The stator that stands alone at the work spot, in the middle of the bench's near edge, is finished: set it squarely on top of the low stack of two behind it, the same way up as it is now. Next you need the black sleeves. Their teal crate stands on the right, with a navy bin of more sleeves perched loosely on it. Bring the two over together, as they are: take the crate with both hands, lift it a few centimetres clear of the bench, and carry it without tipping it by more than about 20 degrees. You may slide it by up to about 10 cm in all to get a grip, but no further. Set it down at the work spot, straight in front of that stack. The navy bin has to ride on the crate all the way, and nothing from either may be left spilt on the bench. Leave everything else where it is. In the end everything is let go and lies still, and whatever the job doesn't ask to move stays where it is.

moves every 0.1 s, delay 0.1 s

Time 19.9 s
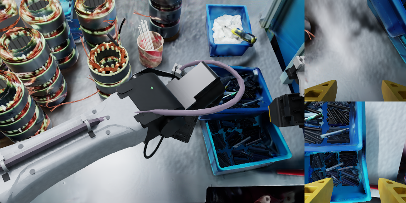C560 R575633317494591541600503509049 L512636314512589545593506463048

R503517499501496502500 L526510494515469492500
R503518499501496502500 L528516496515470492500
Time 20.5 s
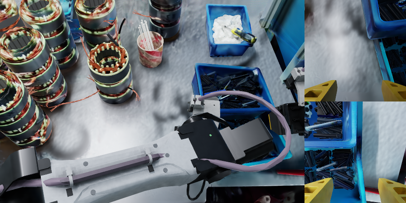C560 R577641316493591541599503512049 L526643308502580560600501494048

R501512501501498503500 L520506503511485494500
R500510501502499503500 L516504506509487495500
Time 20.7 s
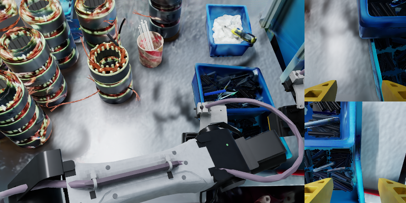C560 R578643316492591540599503513049 L530646307500578563600499501048

R500508501502499502500 L513501508508490496500
R499507501502499502500 L512501508508492496500
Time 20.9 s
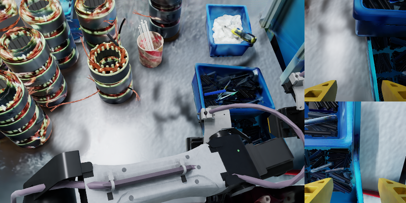C560 R578645316492591540599503513049 L532648306498577564600498506048

R499505501 L510501507507494498500
R499505501 L509500506507495498500
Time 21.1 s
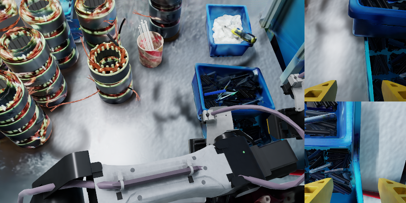C560 R578646316492591540599503513049 L534649307497576565600496509048

R499505501 L509500506506496498500
R499505501501499503500 L509500506506496499500
